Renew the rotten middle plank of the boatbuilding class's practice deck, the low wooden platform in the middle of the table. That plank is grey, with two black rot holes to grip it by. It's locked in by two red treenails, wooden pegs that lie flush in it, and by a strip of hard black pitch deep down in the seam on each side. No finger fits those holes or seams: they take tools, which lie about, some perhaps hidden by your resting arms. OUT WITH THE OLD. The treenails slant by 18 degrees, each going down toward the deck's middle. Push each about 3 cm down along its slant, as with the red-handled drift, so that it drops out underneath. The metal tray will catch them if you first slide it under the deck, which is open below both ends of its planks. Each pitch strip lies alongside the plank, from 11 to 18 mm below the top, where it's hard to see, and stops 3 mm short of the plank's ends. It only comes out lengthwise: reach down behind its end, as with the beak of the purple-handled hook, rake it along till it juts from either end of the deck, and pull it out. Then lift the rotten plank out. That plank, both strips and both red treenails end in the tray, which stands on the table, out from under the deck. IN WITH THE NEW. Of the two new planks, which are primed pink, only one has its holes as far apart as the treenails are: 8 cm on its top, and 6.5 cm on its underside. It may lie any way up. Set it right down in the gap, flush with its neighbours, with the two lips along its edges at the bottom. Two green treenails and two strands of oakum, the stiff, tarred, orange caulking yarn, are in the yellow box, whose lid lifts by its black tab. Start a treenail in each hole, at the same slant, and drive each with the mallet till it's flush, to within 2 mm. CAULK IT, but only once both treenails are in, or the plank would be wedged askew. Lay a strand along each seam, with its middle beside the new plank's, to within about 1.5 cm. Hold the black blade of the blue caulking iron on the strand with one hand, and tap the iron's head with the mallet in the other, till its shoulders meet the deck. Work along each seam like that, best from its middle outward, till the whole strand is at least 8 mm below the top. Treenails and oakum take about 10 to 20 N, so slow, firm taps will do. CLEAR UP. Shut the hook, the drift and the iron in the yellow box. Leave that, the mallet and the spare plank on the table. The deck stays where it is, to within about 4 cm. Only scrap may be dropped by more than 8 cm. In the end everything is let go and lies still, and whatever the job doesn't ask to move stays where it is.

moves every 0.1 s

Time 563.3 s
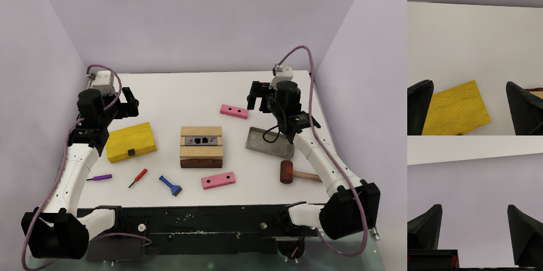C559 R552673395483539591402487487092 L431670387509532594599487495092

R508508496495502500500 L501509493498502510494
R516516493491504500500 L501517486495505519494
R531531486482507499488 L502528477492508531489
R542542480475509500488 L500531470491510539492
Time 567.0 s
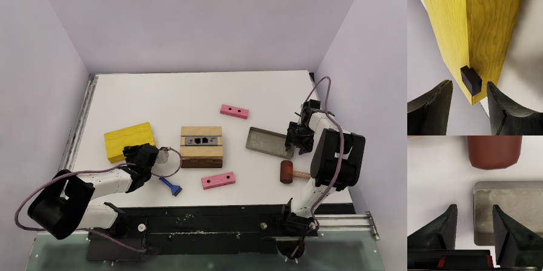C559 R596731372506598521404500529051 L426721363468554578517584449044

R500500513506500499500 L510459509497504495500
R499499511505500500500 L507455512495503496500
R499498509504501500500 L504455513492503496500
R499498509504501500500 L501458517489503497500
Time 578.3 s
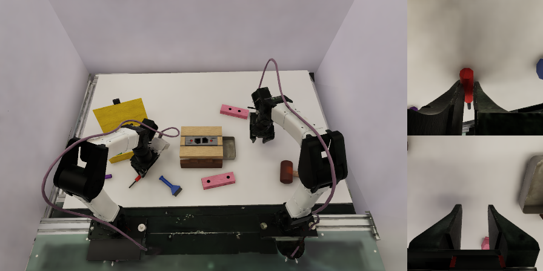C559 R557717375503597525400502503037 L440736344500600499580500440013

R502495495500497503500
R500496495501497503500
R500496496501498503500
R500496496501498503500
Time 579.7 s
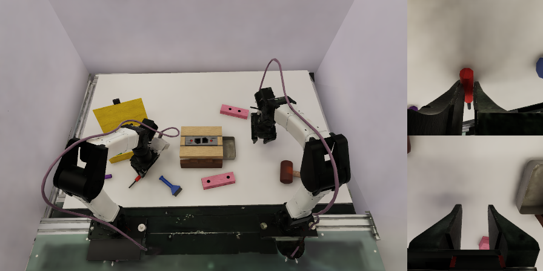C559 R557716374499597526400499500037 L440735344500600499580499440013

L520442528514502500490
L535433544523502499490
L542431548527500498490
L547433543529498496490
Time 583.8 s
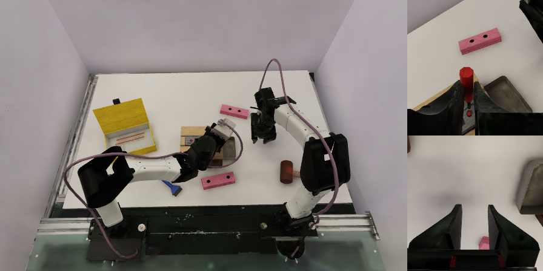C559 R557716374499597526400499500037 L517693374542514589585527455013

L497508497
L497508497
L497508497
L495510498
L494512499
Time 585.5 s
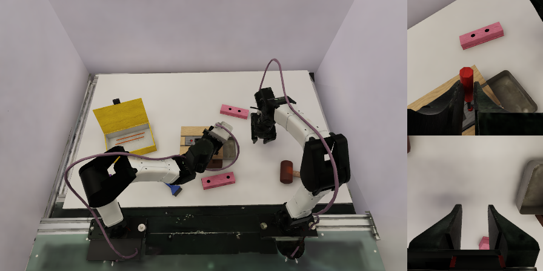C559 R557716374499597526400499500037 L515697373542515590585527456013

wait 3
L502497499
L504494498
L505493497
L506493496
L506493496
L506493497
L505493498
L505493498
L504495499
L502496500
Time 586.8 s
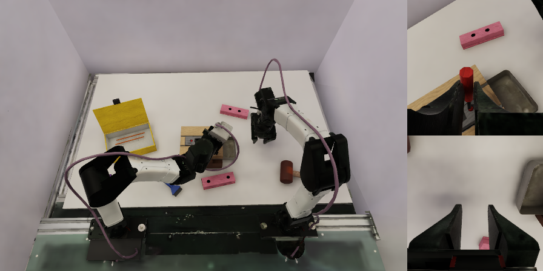C559 R557716374499597526400499500037 L515697374542515590586527456013

L502498500
L501500500
L502501499
L502503498
L502503498
L502502497
L502502498
L502503498
L502502498
L501502498
L500502498
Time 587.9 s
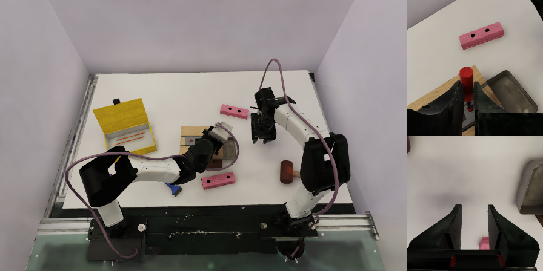C559 R557716374499597526400499500037 L515697374542514590586527456013

L500502499
L500502499
L499502500
L499502499
L499502499
L499502499
L500502500
L500502500
L500502500
L500499500
L501496500
L502495499
L502494499
L503494498
L503494497
L503494497
L503494498
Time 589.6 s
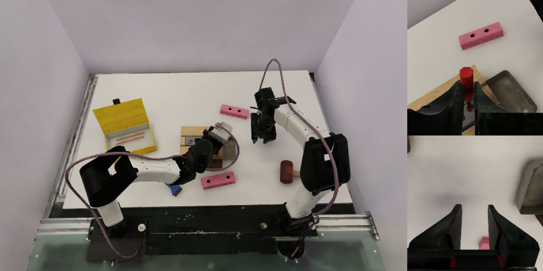C559 R557716374499597526400499500037 L515697373542514590586527456013

L503494498
L502494499
L502494499
L501494500
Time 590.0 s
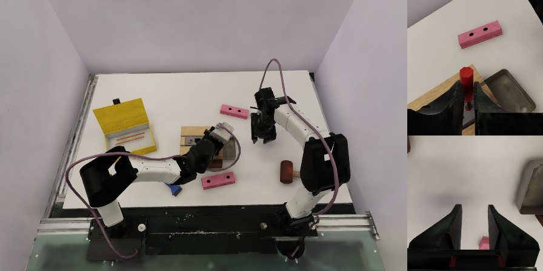C559 R557716374499597526400499500037 L516697373542516589585528455013

L500494500
L500494501
L500494501
L500494501
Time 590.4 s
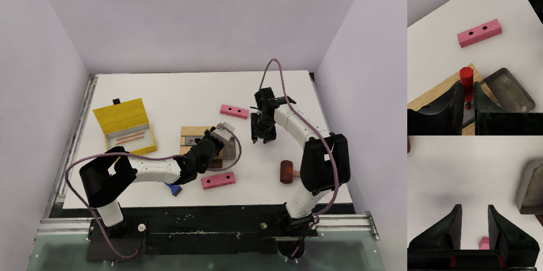C559 R557716374499597526400499500037 L516698373542517589584529455013

L500493502
L500494502
L500494501
L500494501
L501494501
L501494501
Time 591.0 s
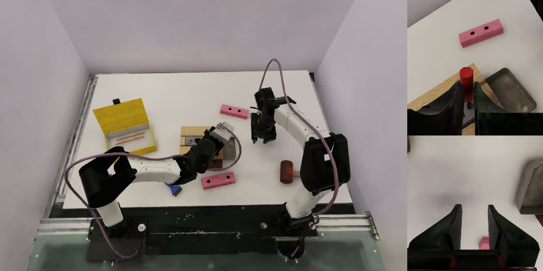C559 R557716374499597526400499500037 L515697373541516590585529456013

L502495501
L502496501
L502496501
L502496501
L502495501
L503496502
L503496502
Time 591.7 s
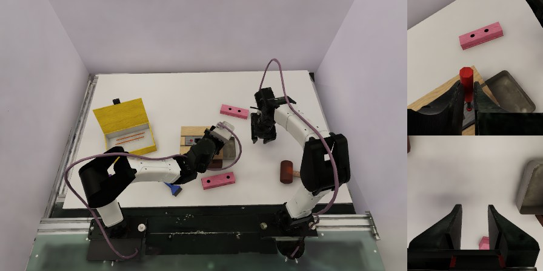C559 R557716374499597526400499500037 L516696373541515590585528456013

L503497502
L502499501
hold
L499505500
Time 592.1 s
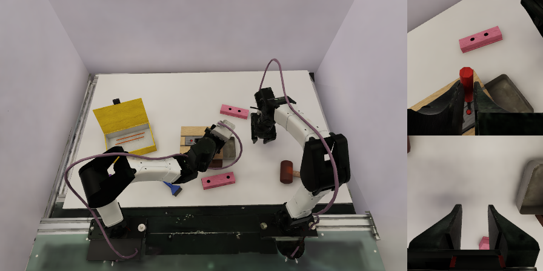C559 R557716374499597526400499500037 L516694373542514590586527456013

L499506500
L498508500
L498509500
L498510500
L497513499
L497515499
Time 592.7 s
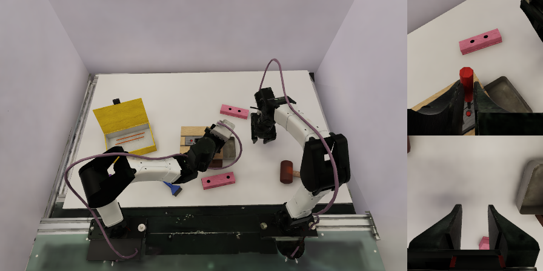C559 R557716374499597526400499500037 L517693374542512590586526456013

L496517498498501503490
L496519498498501503490
L496520497498502504490
L496520497498502504490
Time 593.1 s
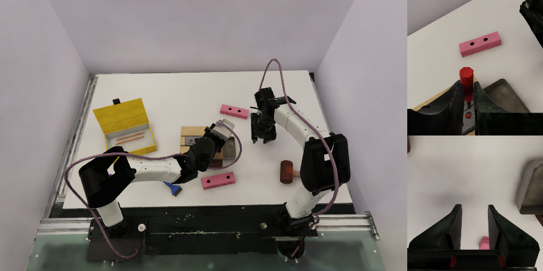C559 R557716374499597526400499500037 L517692374542511590587525457013

L496521497497502504490
L495522497497501505490
L495522497497501505490
L496521497497501505490
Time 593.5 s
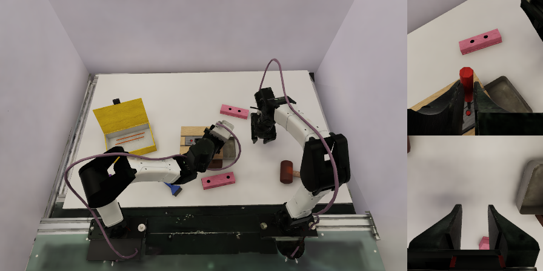C559 R557716374499597526400499500037 L516694373542512590586526456013

L498515499498501504490
L500510500
L500508501
L499506501
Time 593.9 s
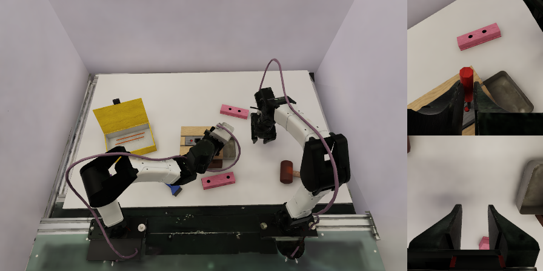C559 R557716374499597526400499500037 L516697373543514589585527455013

L499503501
L499502501
L499502500
L499502500
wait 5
L498500500
L498499500
L497498500
L497496500
L497496500
L497496500
L497498500
L497498500
L497499500
L497500500
L497500500
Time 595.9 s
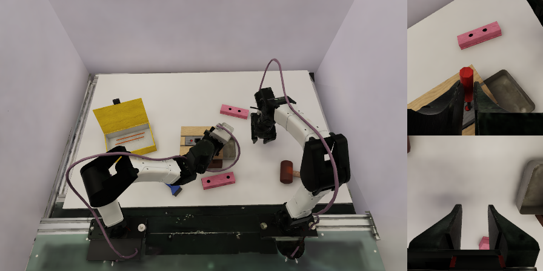C559 R557716374499597526400499500037 L516698373543515589585527455013

L497500500
L497500500
L497500500
L498500500
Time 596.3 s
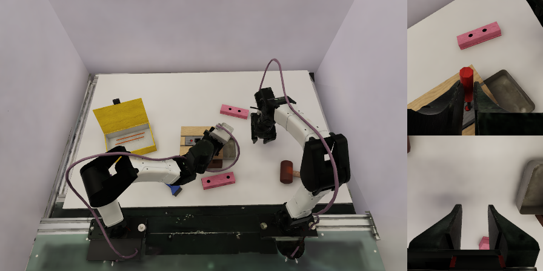C559 R557716374499597526400499500037 L516698373543514589585527455013

L498501500
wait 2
L498496500
L497491500
L498492500
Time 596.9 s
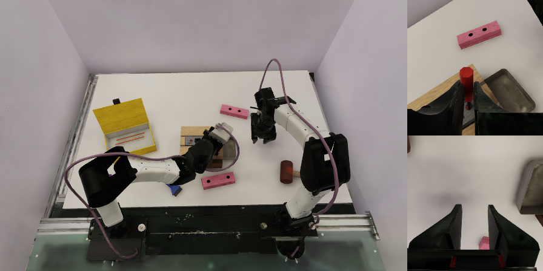C559 R557716374499597526400499500037 L515697373543515589584528454013

L499492501
L501495501
L501497501
L501498501
L501500501
L501501501
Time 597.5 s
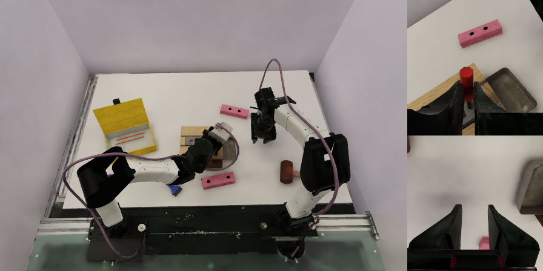C559 R557716374499597526400499500038 L515697373543516589584528454013

L501503501
L502503501
L502503501
L502503501
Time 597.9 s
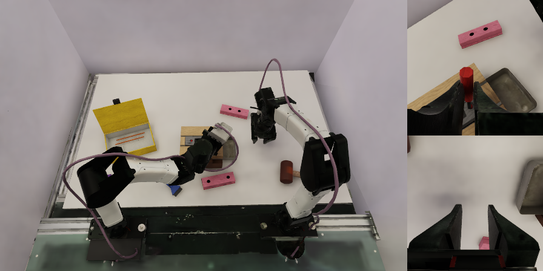C559 R557716374499597526400499500038 L514697373543515589585528454013

L502503501
L502503501
L502503501
L502502501
L501502501
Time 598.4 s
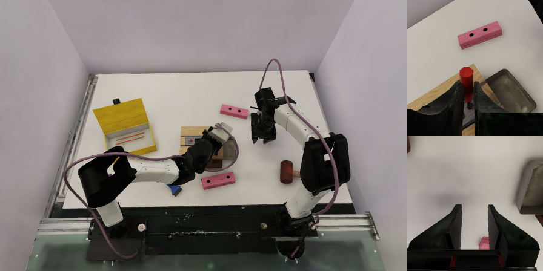C559 R557716374499597526400499500038 L515697373543515589585527454013

hold
hold
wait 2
L499504500
L498506500
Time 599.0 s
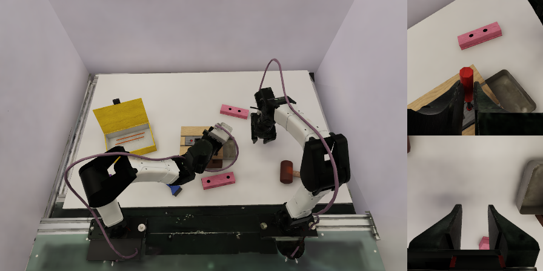C559 R557716374499597526400499500038 L515697373543514589585527455013

L497509500
L496512499
L494516499
L494518499
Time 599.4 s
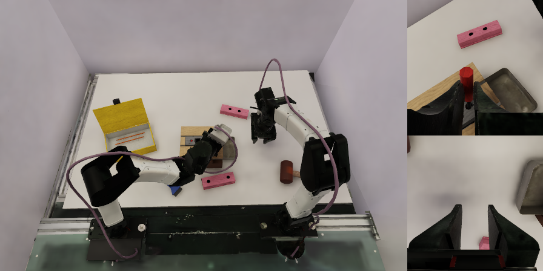C559 R557716374499597526400499500038 L515700373543514589585527455013

L493518500
L493516501
L494514501
L493516501
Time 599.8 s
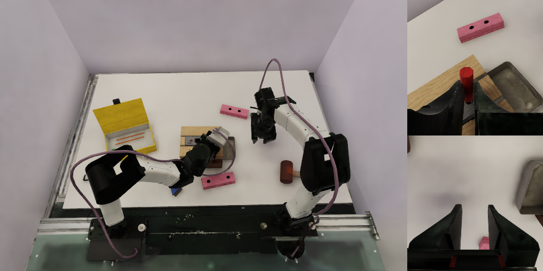C559 R557716374499597526400499500038 L513705373542515589585528455013

L495512499
L499504499
L499504499
L499504499
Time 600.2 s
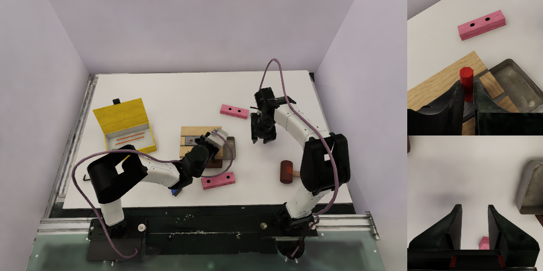C559 R557716374499597526400499500038 L512706373542514590585527456013

L499504499
L499504499
L499504499
L499504500
